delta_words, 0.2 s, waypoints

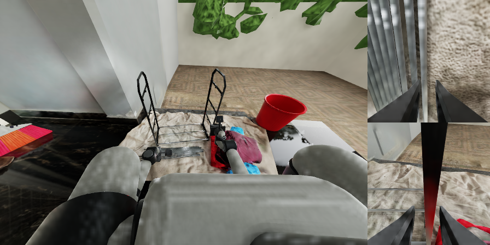R 218 553 522, -12 33 94, 99 0 13, 32. L -186 722 340, -2 100 9, 10 9 -99, 19. Base. Camera 759, 0 71 70, 100 -1 0

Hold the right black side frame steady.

R right 1 tipaway 0 open 1 L right 0 B500500500
